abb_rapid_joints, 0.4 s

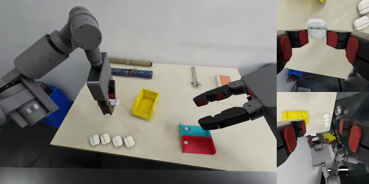R joints 151 -59 82 90 99 -115 -22, 438 -240 992, 1 79 -61, -97 16 20, 106. L joints -156 -102 146 -73 -47 114 23, 564 163 863, 9 0 -100, -100 3 -9, 28. Torso joints 497. Base. Camera 138 0 1439, 67 2 -74, 2 -100 -1
T_ROB_R: MoveAbsJ [151.4,-59.3,82.1,89.9,98.9,-114.6,-21.9], vmax, fine, tool0;
T_ROB_R: g_MoveTo 106.0;
T_ROB_L: MoveAbsJ [-155.8,-101.8,145.8,-73.3,-46.6,114.3,22.8], vmax, fine, tool0;
T_ROB_L: g_MoveTo 28.4;
Set_torso [496.9];
Set_base [0.0,0.0,0.0];

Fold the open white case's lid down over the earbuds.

T_ROB_L: g_MoveTo 18.9;
Set_base [4.8,3.2,-2.3];
